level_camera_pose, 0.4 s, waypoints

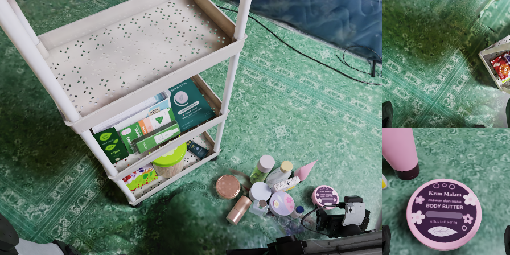R 445 884 216, -3 52 85, 100 -4 6, 97. L -442 456 285, -1 89 46, 100 -2 6, 98. Camera 945, 0 87 49, 100 0 0
R611721304497552585600496506097 L390614321499589546600498506098

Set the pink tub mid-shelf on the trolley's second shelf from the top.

R609728313496552585600500505098
